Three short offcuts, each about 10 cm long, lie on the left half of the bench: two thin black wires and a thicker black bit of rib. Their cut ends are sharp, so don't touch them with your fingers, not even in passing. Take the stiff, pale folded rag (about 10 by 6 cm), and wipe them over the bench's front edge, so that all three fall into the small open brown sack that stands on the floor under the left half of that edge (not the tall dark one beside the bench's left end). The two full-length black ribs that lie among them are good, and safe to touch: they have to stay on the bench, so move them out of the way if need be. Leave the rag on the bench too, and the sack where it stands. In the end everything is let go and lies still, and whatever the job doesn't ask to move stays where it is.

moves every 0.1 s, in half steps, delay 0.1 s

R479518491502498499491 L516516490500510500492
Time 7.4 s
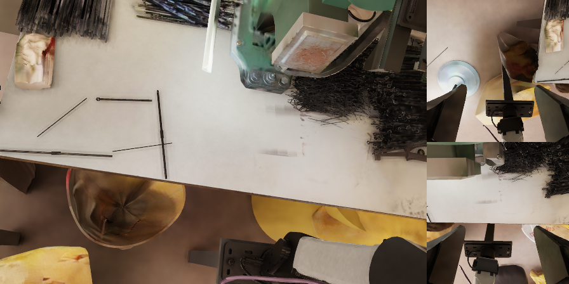C569 R591604312504589546600500491087 L413604330503589546600501491087

R456538483504496499491 L532532479501522498492
R438548475506496500494 L546544469503530497495
R451520486514498498500 L541520475510528497500
R457512493520502497491 L544510480515530496492
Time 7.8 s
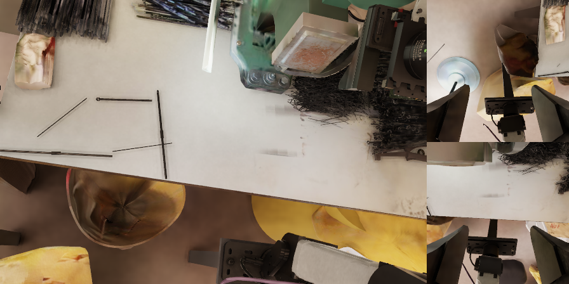C569 R582613307500591542600502496078 L418612326508591541598499482079

R455522495520502497491 L547516481515532496492
R443538488516500498494 L555532473511536495495
R457524493514502498500 L544522480509530496500
R458520497518504499491 L545518484511530495493
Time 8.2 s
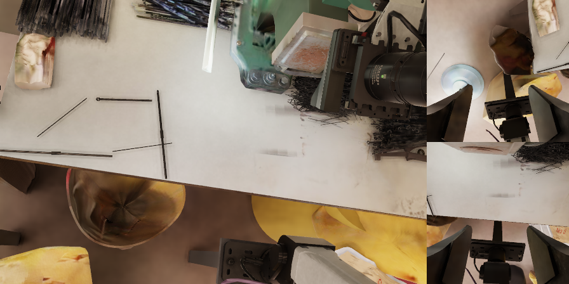C569 R573620303500590544600501500070 L424618322515590540595499468072

R456526497518504499491 L547522483513532494493
R443538488516502500494 L555534473511538493495
R457522495516504500500 L544520478511530493500
R458520499517506502490 L545518482511530493492
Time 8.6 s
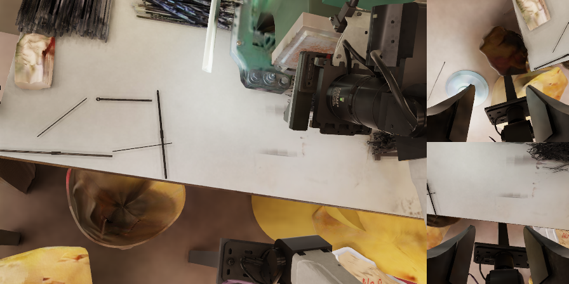C569 R564628300499588547600500503059 L431624317522590539588498453064

R456526499517508502491 L549524481511532493492
R444538490517504502494 L557536473511538493494
R457524495515506502500 L544524478511530493500
R458522499517508502491 L544520480511530493492
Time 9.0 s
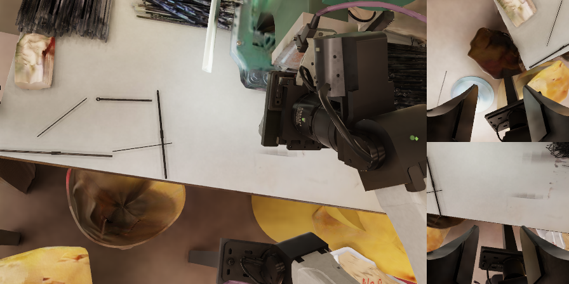C569 R556636296498588548600499507052 L437631313528589535581498441057

R452524500519508503491 L549522481510530491493
R442538491517504502494 L557534473508536492495
R458524497516508504500 L544524478508528492500
R457522501518510506491 L544522480510530491492
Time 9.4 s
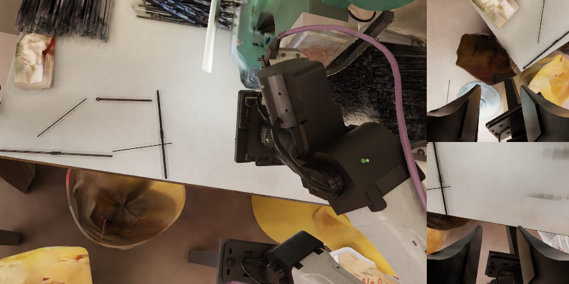C569 R548643293497586551600498509042 L444637309534589531571497429048

R451526501518510506491 L549524481510532491492
R438538492518504504494 L557534473508536492495
R454528498516508504500 L546524479508528490500
R455530504514510505493 L548524479510530489492
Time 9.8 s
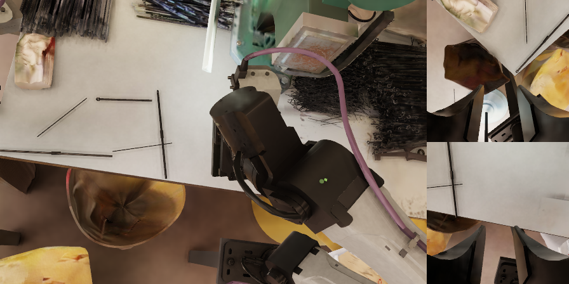C569 R540650290496584554599498512035 L450643305539588526560497420042

R450536505516508504493 L554526477510532489492
R440544499514504505500 L560534470508538490495
R440550499514504505500 L564542469507540488494
R440546508516506506500 L565546470507542488494
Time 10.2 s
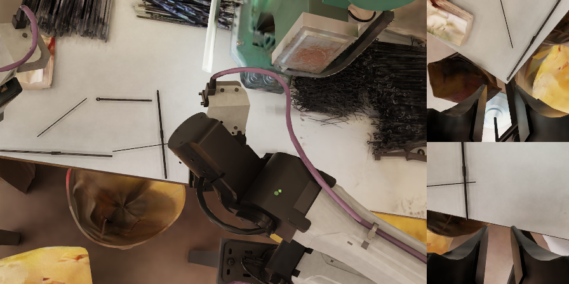C569 R532658287495583556599497513028 L457650300544587521546497411033

R447538512516506506500 L559540474507538488495
R448538516516506506500 L558540478507540488500
R453536519515504509500 L553542482505538488500
R457534518514504507500 L549542481506538490500
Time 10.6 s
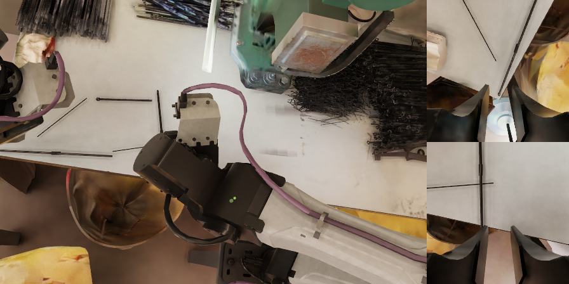C569 R525666287495581559599497514028 L464658295549586513529498404028

R469522515512502507500 L538528486504528491500
R477506514512504505500 L532520489503526489500
R487496512510504506500 L529518492503524489500
R494494510509504502500 L526522489502524491500
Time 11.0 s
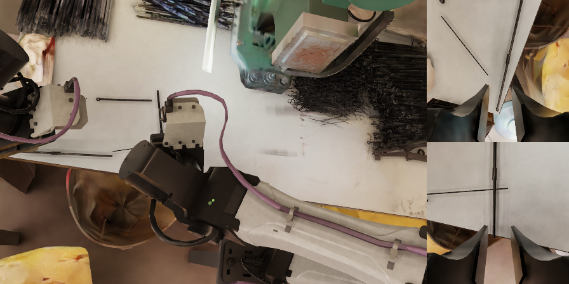C569 R521669288493579561599499513028 L468664293552585508516499401028

R498496509506504500500 L523520486500522494500
R500496506506502498500 L522516488500520494500
R500498506506502498500 L520514489500518494500
R501498504 L517516487500518494500
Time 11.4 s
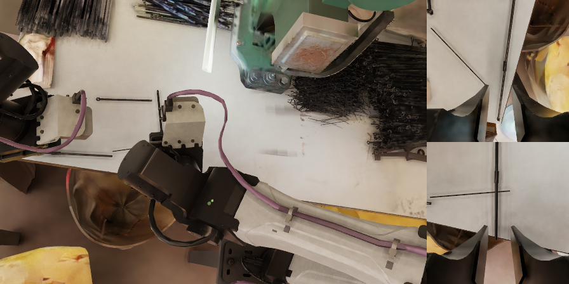C569 R521669289493578562599499513028 L470666293553585505510500401028

R501498504 L517516485498518494500
L515512486498516494500
L511508489498512494500
L510504489498508494500
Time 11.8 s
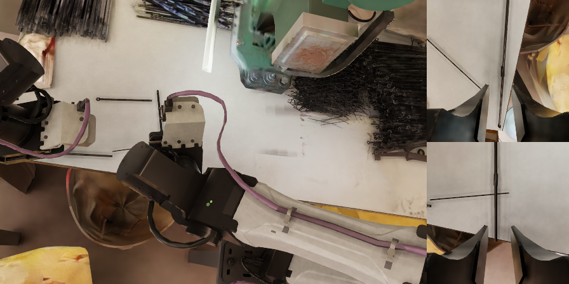C569 R521669289493577563599498512028 L471669292554584503505500400028

L508502490498508494500
L508500490497506497500
L506500490497506497500
L506500490497506497500
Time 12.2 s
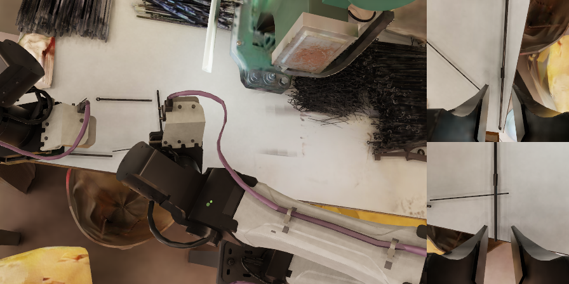C569 R521669289494577563599498512028 L471669292554584503505500400028

L504500493497506497500
L502500493
L501502496
hold
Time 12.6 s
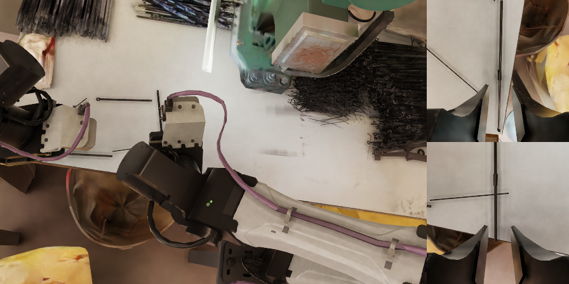C569 R521669289494577563599498512028 L472669291556583501502499400028

hold
hold
hold
R498506499 L501506502
R498510499 L501512502
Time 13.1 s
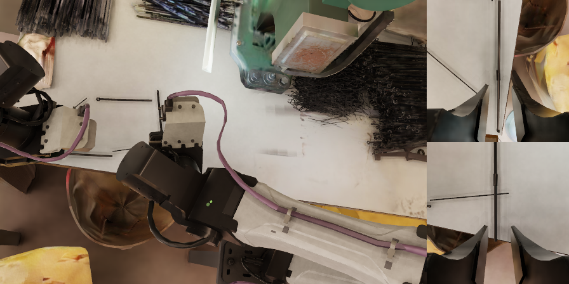C569 R521669289493577563599498512028 L472669291556583500502499400028

R498512499 L501514502
R497516497 L501514504
R497518497 L503512505
R497516497 L503510505
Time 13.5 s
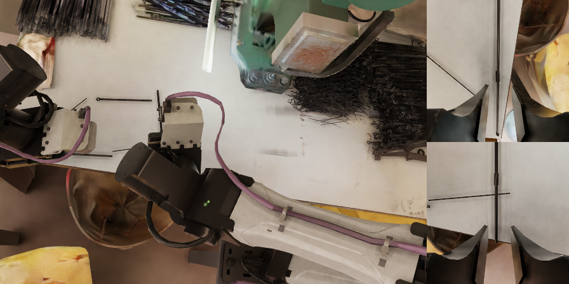C569 R521671289494577563599498513028 L472672291555583500502498400028

R498516499 L503512503
R498516501 L503514503
R498514501 L501510504
R498514501 L501512504
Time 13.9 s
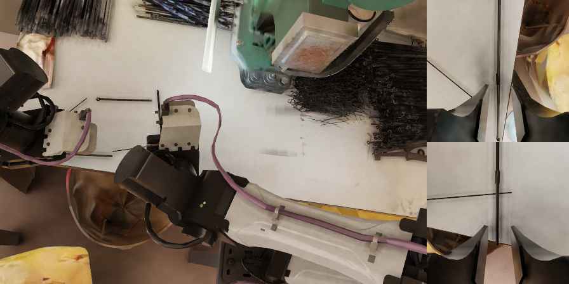C569 R521673289494577563599498513028 L472674290555584499502498400028

R498516501 L503510505
R498514501 L501510504
R500500500 L500500500
R500500500 L500500500500500500500
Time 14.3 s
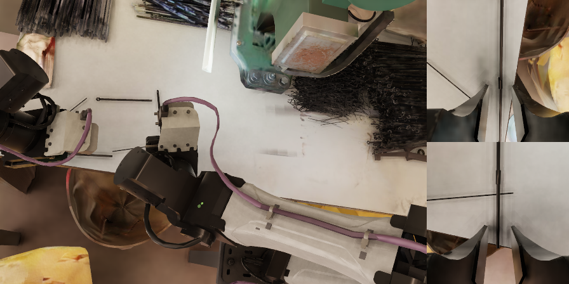C569 R520674289493577563599498513028 L473674291557582501501500400028

hold
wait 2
R502502499 L498502501
R502502499500500500472 L498502501500500500471
R502502499500500500472 L500502500500500500471
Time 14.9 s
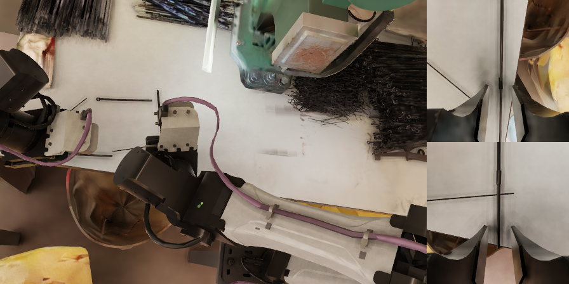C569 R520674289493577563599498513014 L473674291557582500501500400014

R502502499500500500486 L498502499500500500486
hold
hold
hold
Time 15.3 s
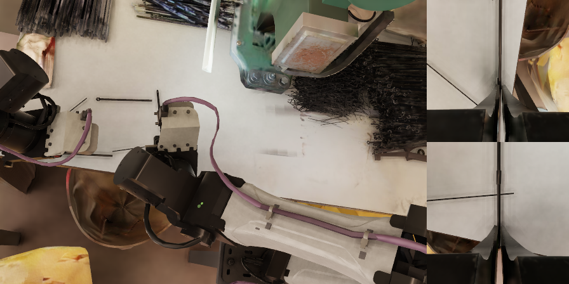C569 R520674289493577563599499513003 L473674291557582500501500400003

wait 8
R502484499 L498484499
R501464498 L498464499
R519452501 L509446510
R533442506500502500497 L521428525
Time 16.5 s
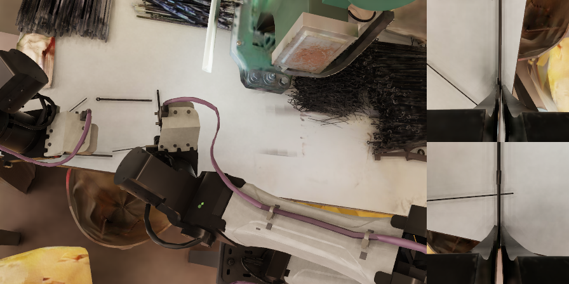C569 R521673288494577563599498513003 L472673290556583499501498400003

R553450511500504500497 L555434560
R572468514499504498497 L575454579
R587490510497502495497 L582480592
R594506502492498492497 L586482597498500501497
